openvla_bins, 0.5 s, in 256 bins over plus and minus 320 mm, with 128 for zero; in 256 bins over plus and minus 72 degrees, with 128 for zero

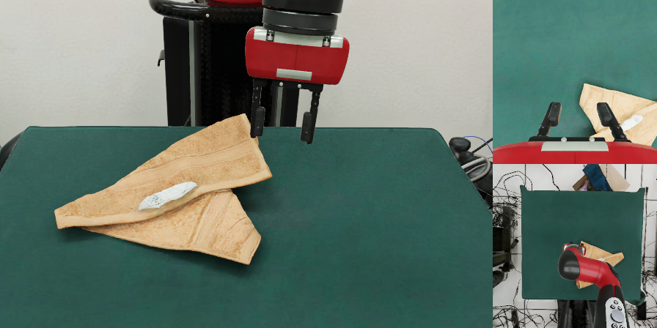R 44 -36 593, -9 94 32, -99 -11 3, 42. Camera 516, 3 -83 -56

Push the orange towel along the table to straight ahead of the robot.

41 160 149 141 189 155 255
